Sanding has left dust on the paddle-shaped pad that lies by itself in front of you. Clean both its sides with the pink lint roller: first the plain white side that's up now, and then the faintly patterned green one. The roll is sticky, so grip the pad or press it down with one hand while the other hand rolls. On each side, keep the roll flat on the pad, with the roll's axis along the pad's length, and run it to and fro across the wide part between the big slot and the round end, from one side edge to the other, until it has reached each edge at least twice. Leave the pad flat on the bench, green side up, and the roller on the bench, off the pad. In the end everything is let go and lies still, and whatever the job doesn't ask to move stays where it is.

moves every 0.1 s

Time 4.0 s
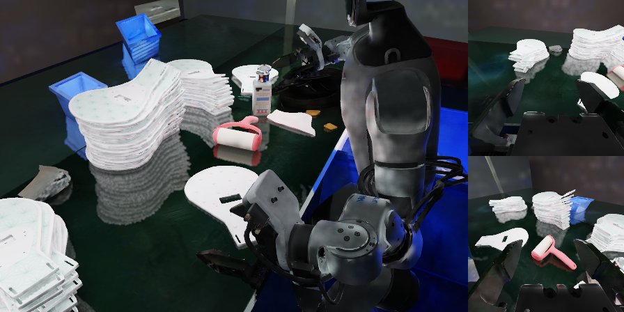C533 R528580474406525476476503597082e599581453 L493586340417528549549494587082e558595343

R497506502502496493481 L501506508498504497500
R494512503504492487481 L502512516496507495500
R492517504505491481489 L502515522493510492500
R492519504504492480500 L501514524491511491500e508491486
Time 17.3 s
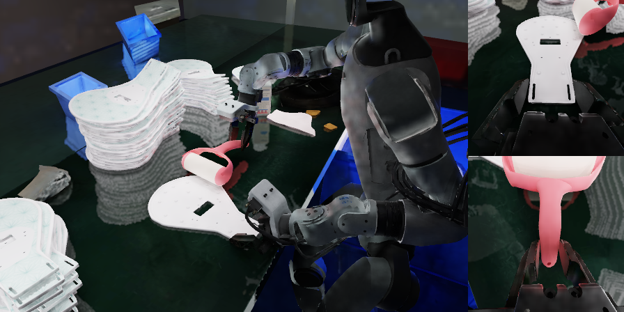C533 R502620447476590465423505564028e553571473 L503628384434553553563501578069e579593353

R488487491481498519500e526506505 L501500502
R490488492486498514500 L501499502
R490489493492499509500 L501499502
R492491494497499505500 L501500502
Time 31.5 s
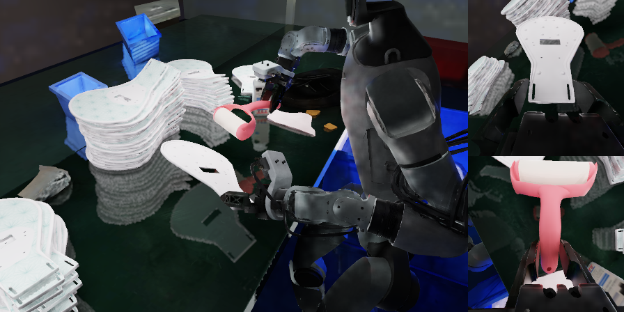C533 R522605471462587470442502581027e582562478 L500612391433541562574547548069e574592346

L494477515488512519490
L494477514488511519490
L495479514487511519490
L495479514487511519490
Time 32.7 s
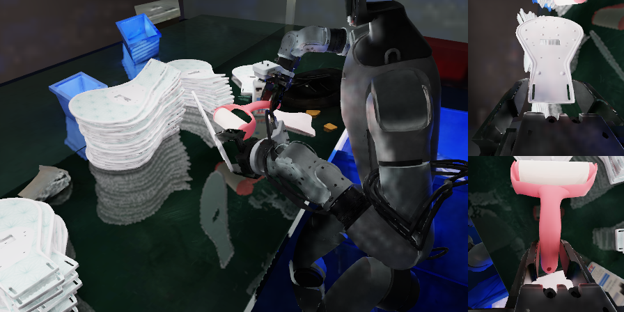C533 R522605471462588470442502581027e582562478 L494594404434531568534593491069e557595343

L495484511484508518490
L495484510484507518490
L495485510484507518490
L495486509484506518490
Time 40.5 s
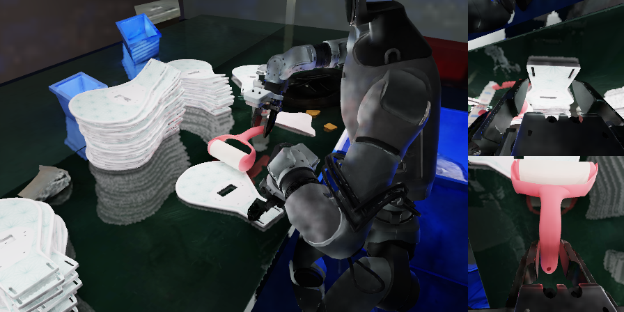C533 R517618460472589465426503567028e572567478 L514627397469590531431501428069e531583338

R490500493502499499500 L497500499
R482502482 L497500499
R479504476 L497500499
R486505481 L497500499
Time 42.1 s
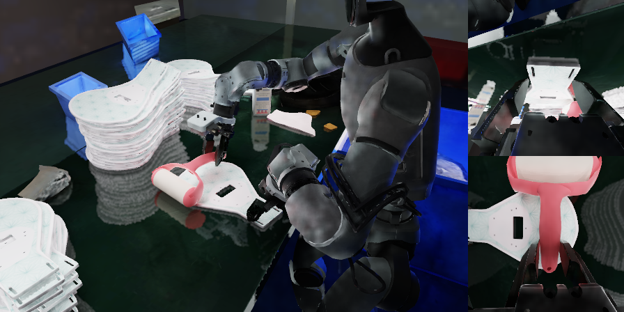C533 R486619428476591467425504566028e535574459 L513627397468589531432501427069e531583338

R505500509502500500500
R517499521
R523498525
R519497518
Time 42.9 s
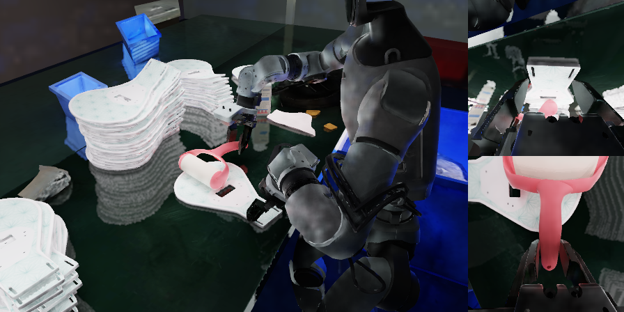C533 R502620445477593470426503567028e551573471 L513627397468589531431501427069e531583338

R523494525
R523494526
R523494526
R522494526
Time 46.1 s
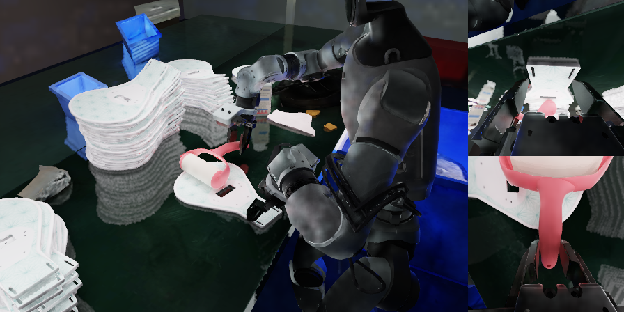C533 R502620445480595474426503567028e548572471 L513627396468589531431500427069e531583338

R514494515
R518495519
R524496527500500501500
R514495516
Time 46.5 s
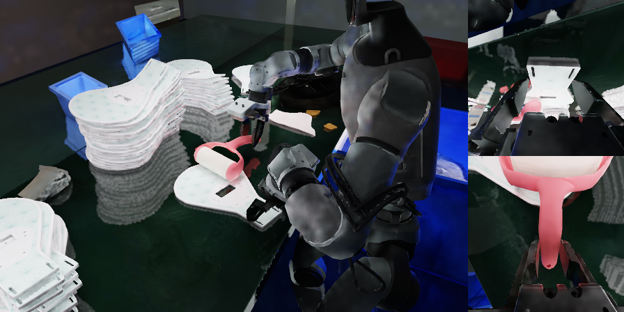C533 R510620453481595474426503567028e558570476 L513627396468589531431500427069e531583338

R513494517
R517495522
R517496522
R511495517
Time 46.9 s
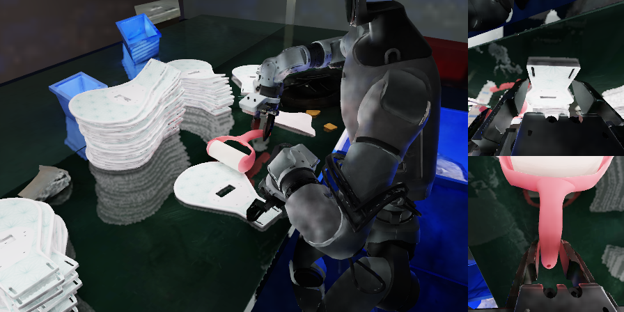C533 R517620460481595474426503567028e567566478 L513627396468589531431500427069e531583338

R509495515500499502500
R513499518498500503500
R513503518496501505500
R510503517495501507500
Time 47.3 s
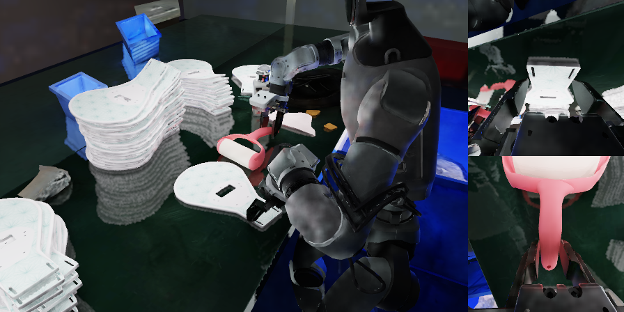C533 R524621465479593471426504567028e575564479 L513627396468589531431500427069e531583338

R506501516496501507500
R504501513496501506500
R503501510497501505500
R502500508498501503500
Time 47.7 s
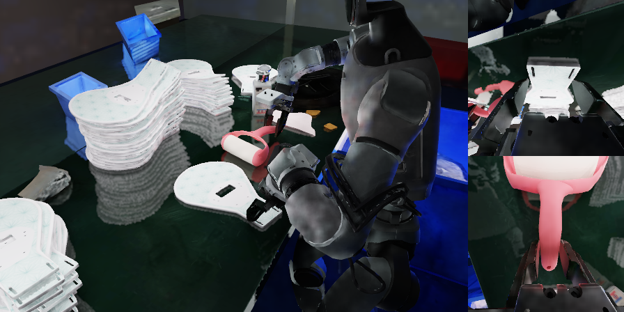C533 R526622469473591467426503567028e581563478 L513627396468589531431500427069e531583338

R503500507499501502500
R504501508499501502500
R505501508498501502500
R505501508
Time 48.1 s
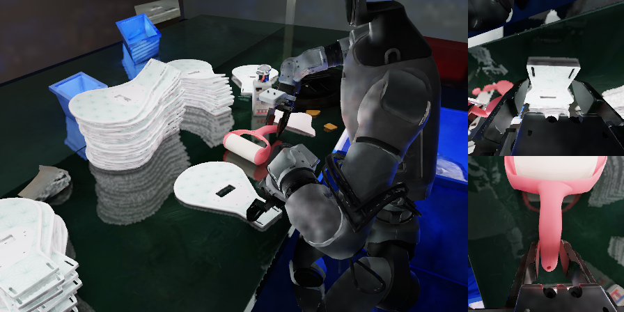C533 R527623470471589465426503567028e582563477 L513627396468589531431500427069e531583338

R505501508499501502500
R504500506
R502500504
R501500503
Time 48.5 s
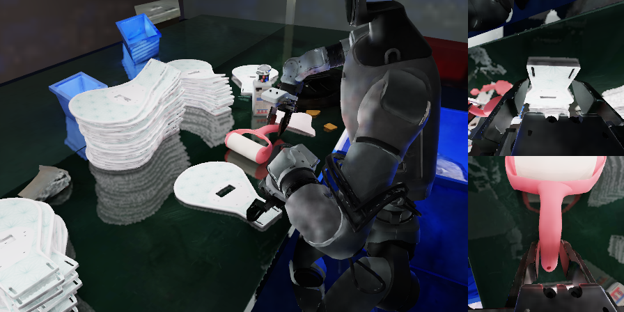C533 R528623471470588464426502568028e584563477 L513627396468589531431500427069e531583338

R501500503
R501500503
R501500503
R501500503
R501500503
R501500503
R501500503
R501500502
hold
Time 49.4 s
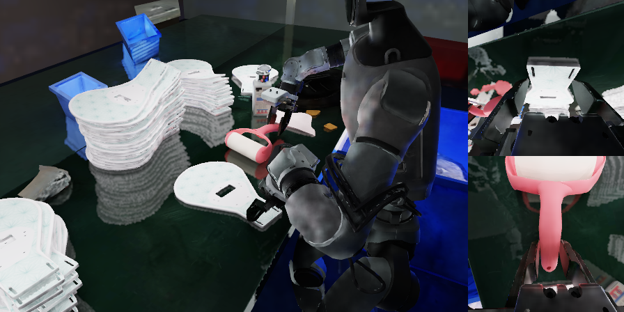C533 R528623472469588464427502568028e584563477 L513627396468589531431500427069e531583338

hold
hold
R501500501500500499523 L500500500500499500514
R501500501500500499523 L500499500500500500513
R501501501500500499514 L500500500501500500511
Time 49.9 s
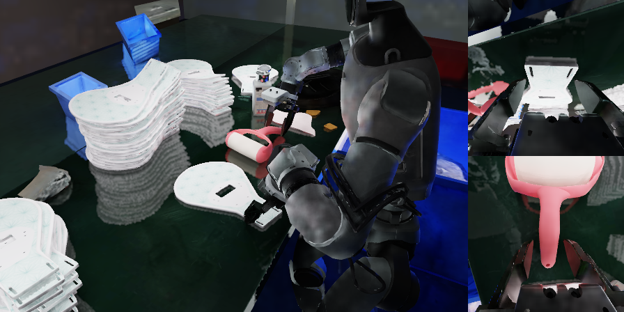C533 R528623472469588465427502568048e584563477 L513627396467589530432499427080e531582338

L501500502
L501499502
L501499502
L501499502
R502495500 L501494502
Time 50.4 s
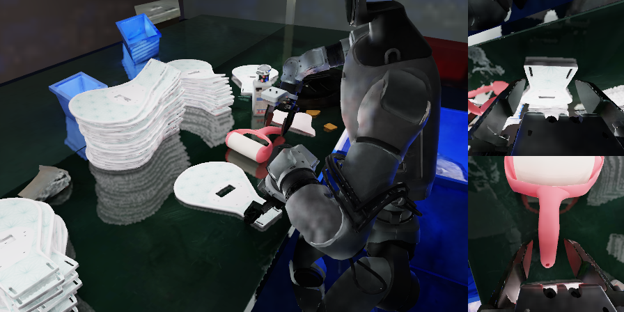C533 R528623472470589465427502568049e584563477 L512627396466589530432499427080e531582338

R503490502 L502489502
R505476505 L503476502
R505465507 L504467502
R505457509 L505459503
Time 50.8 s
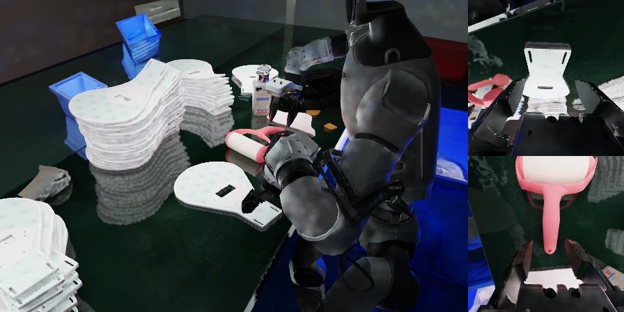C533 R532616475472589465427504568049e586558477 L511618396465589530432498426080e528579338

R503453510499500503500 L506457503
R499467507500500504500 L507472502
R496482503500500504500 L507489501
R496493500 L505498501
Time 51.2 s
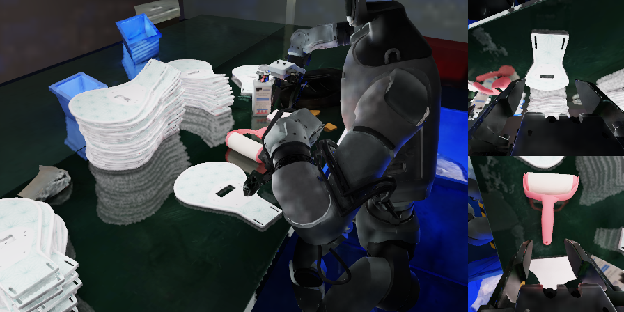C533 R533606477470589465426502568049e589553477 L512609396466589531432500427080e524575338

R499497499 L503499501
R499498499 L502499501
L502499502
L502500502
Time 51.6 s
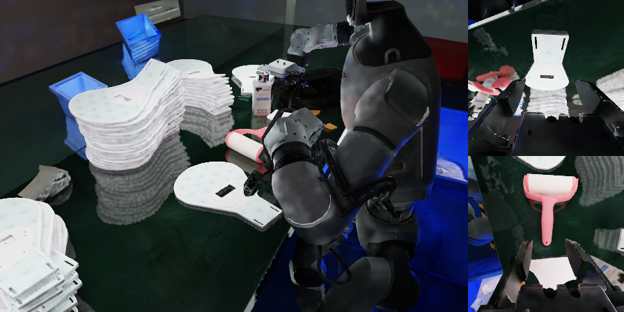C533 R532606477470589465426502568049e589553477 L512609396466589531432500427080e524575338

L502500502
L502499502
L502499502
L502499502
L502500502
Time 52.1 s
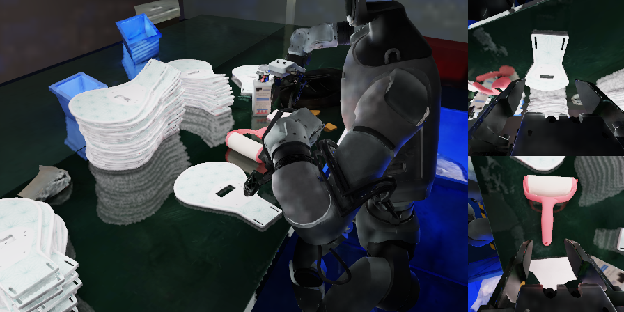C533 R532605477469588465427502568049e589553477 L512609396466589531432500427080e524575338

L502500502
L501499502
L501499501
L502500501
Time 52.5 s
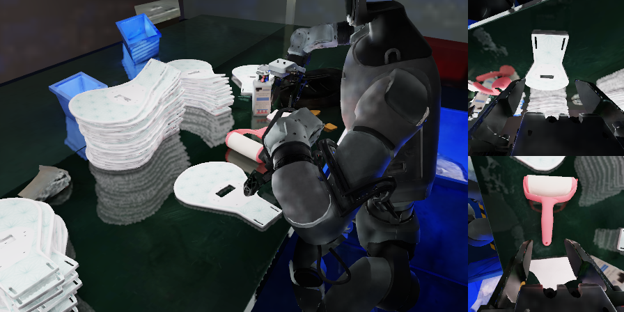C533 R532605477469588465427502568049e589553477 L512609396466589531432500427080e524575338

L502500501
L501500501
L501499502
hold
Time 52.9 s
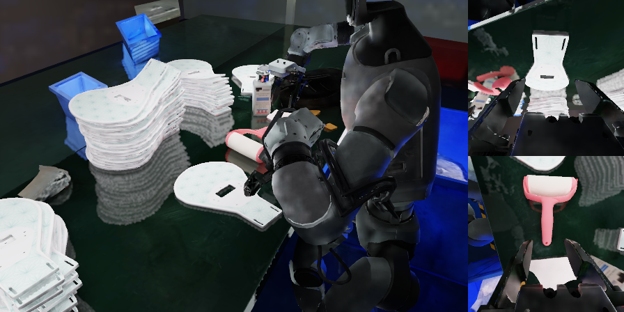C533 R532605477469588465427502568049e589553477 L512609396466589531432500427080e524575338

hold
L502500501
L502500501
hold
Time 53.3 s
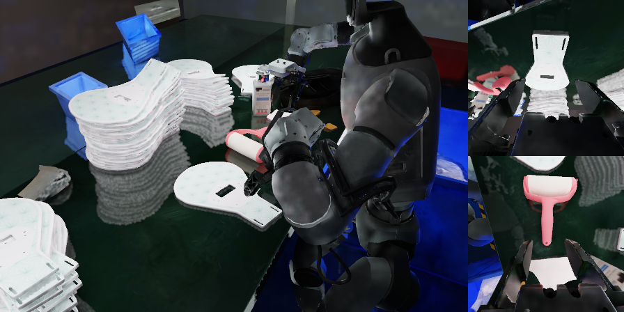C533 R532605477469588465427502568049e589553477 L512609396467589531432500427080e524575338

hold
hold
hold
hold
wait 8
done
